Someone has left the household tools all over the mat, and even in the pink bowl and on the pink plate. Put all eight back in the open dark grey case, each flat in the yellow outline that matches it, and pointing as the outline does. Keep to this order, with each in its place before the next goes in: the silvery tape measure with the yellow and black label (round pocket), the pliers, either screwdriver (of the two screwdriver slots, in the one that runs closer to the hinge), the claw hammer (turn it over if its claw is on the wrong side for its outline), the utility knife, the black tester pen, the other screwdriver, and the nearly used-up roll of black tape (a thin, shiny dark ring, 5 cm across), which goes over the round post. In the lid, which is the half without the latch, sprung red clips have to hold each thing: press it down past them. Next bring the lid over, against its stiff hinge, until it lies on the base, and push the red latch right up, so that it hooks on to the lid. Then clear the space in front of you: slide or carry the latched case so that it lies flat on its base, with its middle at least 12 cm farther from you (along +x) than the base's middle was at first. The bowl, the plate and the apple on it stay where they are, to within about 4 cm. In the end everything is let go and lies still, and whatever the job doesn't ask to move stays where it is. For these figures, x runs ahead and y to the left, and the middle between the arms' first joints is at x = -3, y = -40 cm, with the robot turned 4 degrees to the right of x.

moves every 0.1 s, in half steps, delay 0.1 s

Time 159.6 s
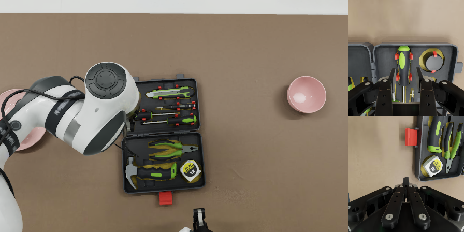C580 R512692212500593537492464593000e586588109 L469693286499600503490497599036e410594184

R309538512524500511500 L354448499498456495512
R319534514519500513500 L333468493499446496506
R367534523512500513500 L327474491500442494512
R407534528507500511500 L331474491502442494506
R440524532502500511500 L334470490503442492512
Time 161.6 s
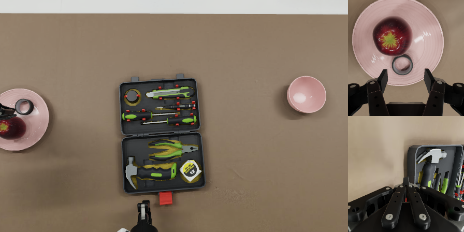C580 R482706219497586550494450586000e562592121 L378692288503600508411499545063e393586170

L521490514
L521490514
L517490512
L509492512
L504494508
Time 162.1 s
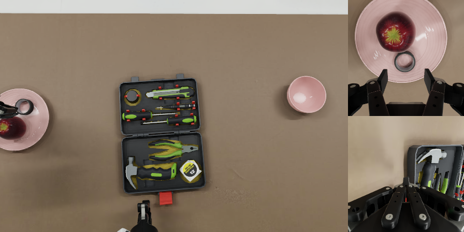C580 R482706219497586550494450586000e562592121 L380691289504599509411500545063e393586171

hold
hold
hold
hold
hold
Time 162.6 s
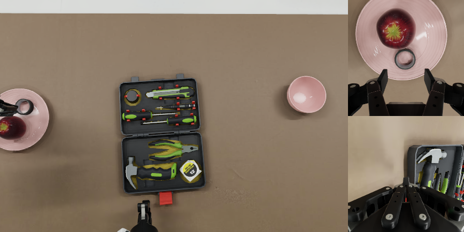C580 R482706219497586550494450586000e562592122 L381691290505599509411500545063e393587171

hold
hold
hold
hold
hold
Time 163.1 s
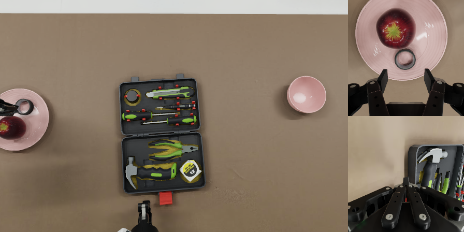C580 R482706218496587550494450587000e563592122 L381691290505599509411501545063e393587172

hold
L500516500
L502534501
L503556503499502502500
L504572508
L505584510
L505588510
L502574507
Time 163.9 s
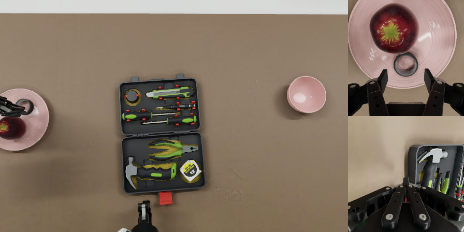C580 R482706218496587550494450587000e563592122 L381701290506600507411502545063e392589176

L501558504
L499542504505502504500
L497532503505502504500
L497520501504502506500
L498512499502502505500
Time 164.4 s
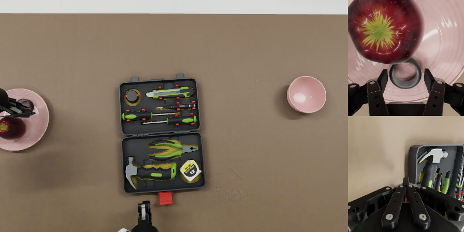C580 R482706218496587550494450587000e563592122 L382710292506600507411503545063e391592181

L496506499502502505500
L496504499504502506500
L494504498504502506500
L496504499504502506500
L495504496
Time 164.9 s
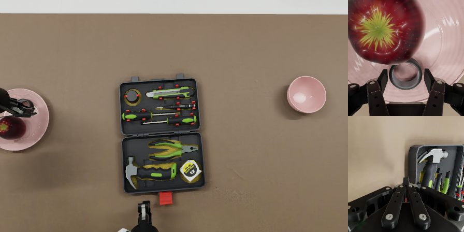C580 R482706218496587550494450587000e563592122 L382711292506599508411502545063e391592181

L493502495
L493500495
L493496495
L497494497
L499494496
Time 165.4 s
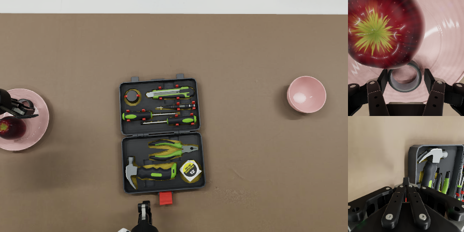C580 R482706218496587550494450587000e563592122 L382712292504600509411500546063e391592181

L499494496
L501496496
hold
hold
hold
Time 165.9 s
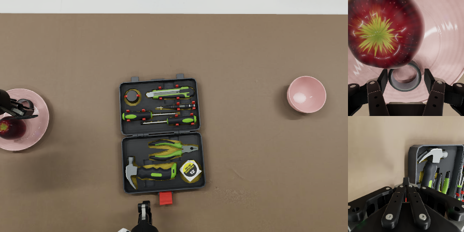C580 R482706218496587550494450587000e563592122 L382711291504600509411499546063e392592180

hold
hold
L500502500498500499460
L500502500498500499460
L500502500498500499460
L500502500498500499460
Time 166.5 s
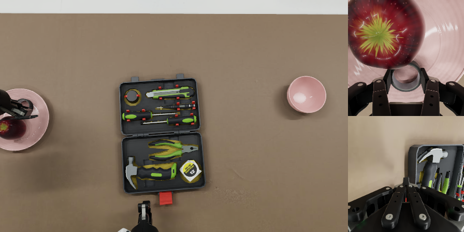C580 R482706218496587550494450587000e563592122 L382711291504600509411499546050e392591180

L500502500498500499460
L500502500498500499460
hold
hold
hold
hold
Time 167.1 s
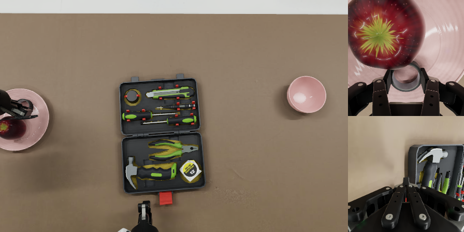C580 R482706218496587550494450587000e563592122 L382711291504600509411500546049e392591180

L499480502
L497460501
L498422499
L499388496
L529384496504512501490
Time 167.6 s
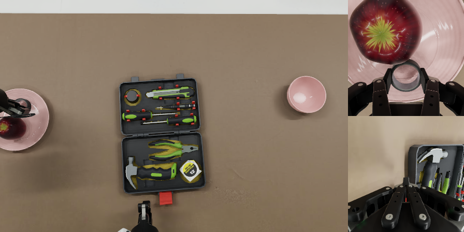C580 R482706218496587550494450587000e563592122 L381707291504600507411501546049e392591179

L560392498504520501490
L612428506501538503490
L650460513501552504490
L675482522500562506490
L682492527498566506490
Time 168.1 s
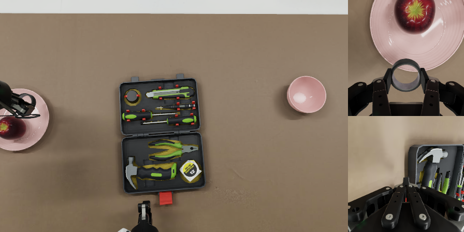C580 R482706218496587550494450587000e563592122 L397691291503600506420499560049e397587173

L680494532498568506490
L678496538497570503490
L676498542497570503490
L677500544495568502490
L679500547496568501490
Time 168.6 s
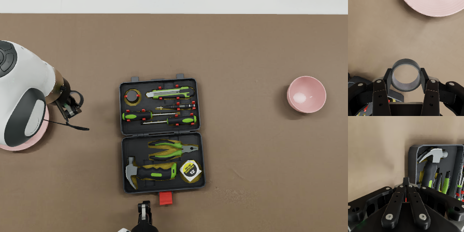C580 R482706218496587550494450587000e563592122 L432689293500600503450497586049e404590179

L681498547496568501490
L664506546496562499490
L650514545496556499490
L599534537497540497490
L556550533498526495490
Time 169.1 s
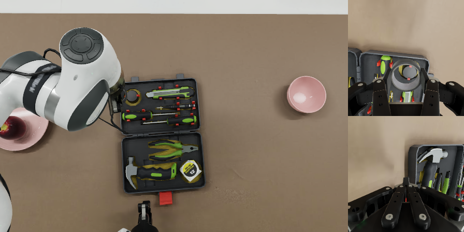C580 R482706218496587550494450587000e563592122 L465690297498600500485499599049e412600191

L523550525498516495490
L507542522499512496490
L505530521502510494490
L508524520505510493490
L506522519505510493490
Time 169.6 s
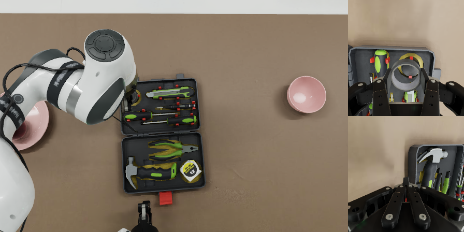C580 R482706218496587550494450587000e563592122 L468699298497600498489502599049e415605196

L505524517504508495490
L504518514504508495490
L504512514504508495490
L504506512504508495490
L504502512504508495490
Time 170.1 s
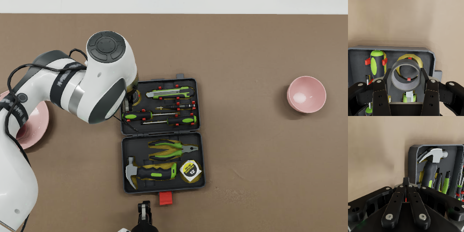C580 R482706218496587550494450587000e563592122 L468702299498600498489502599049e415606197

L504502512504508495490
L504502512504508495490
L503502510504506495490
L502504507503504497490
hold
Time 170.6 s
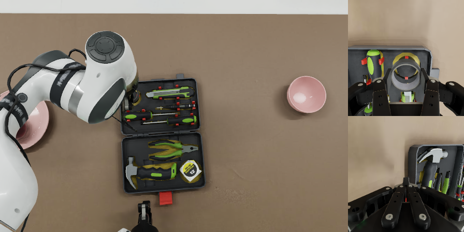C580 R482706218496587550494450587000e563592122 L468702301499600500492500600049e415606197

hold
L503500497
L503498497
L503498497
hold
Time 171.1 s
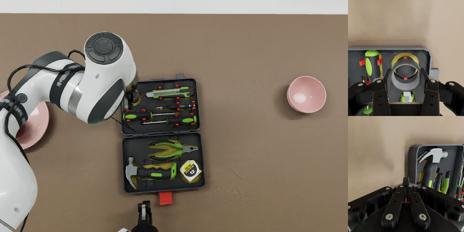C580 R482706218497587550494450587000e563592122 L468702301500600500493500600049e415606197

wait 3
L498502499
L498506499
L498510499
L500514500
L500516500
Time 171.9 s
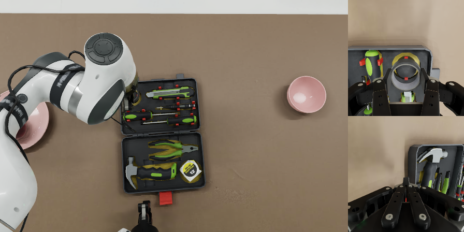C580 R482706218497587550494450586000e563592122 L468703300500600500493500600049e414606197

L499516502
L499522502
L499526504
L501532504
L500534506
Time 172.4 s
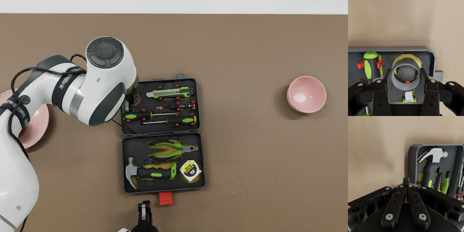C580 R482706218497587550494450586000e563592122 L468706300500600500493500600049e414606197

L499534504
L499536504
L497528501
L497518503
L497510503
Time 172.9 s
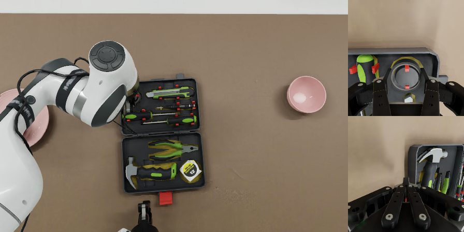C580 R482706218497587550494450586000e563592122 L469711300500600500494500600049e414608199

L497506503
L497506503
L497506503
L497506503
L499504502
L499504502
L499504502
L499504502
L499504502
L499504502
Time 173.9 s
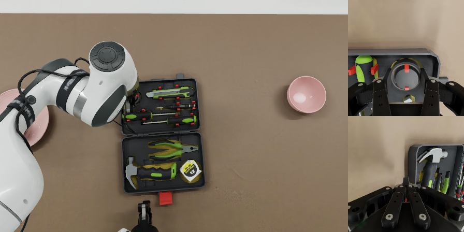C580 R482706218497587550494450586000e563592122 L468711300500600500493500600049e415608199

L499504502
L499502502
L499498502
L499498502499500502514
L499498502499500502509
L499498502499500502509
hold
L504496501
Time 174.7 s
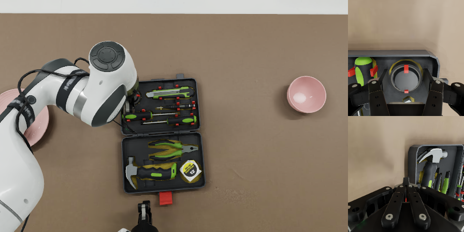C580 R482706218497587550494450586000e563592122 L468711300500600500493500600059e415608199

L504496501
L504496501
L502496501
hold
hold
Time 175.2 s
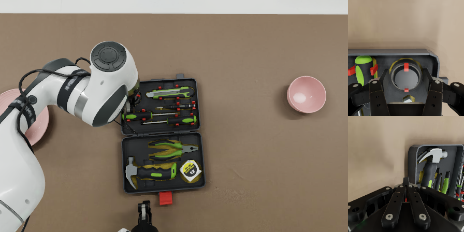C580 R482706218497587550494450586000e563592122 L468711300499600500493500600058e415608199

hold
hold
L500490500
L500480500
L500468500
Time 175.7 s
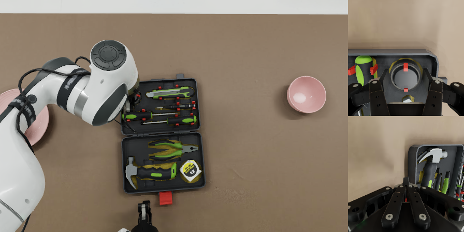C580 R482706218497587550494450586000e563592122 L468711301499600500493500600058e415608199

L501460498
L503444499501510498500
L503428497503520499500
L504436501504548499500
L504448506506570500500
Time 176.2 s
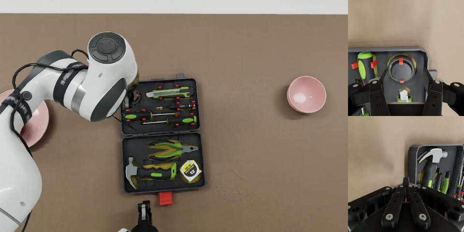C580 R482706218497587550494450586000e563592122 L468704303499600501497499600058e415608199

L502466511506588502494
L502478513508596503494
L502482518507600505491
L503482522508602503500
L507484528509604503495
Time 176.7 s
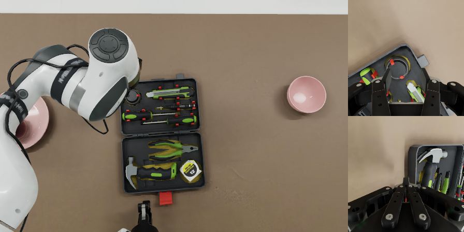C580 R482706218497587550494450586000e563592122 L469698306496600506549496587050e415607198

L508486532509604503500
L509488533509604505500
L511488534508602507500
L512494532508594507500
L512500532508586507500
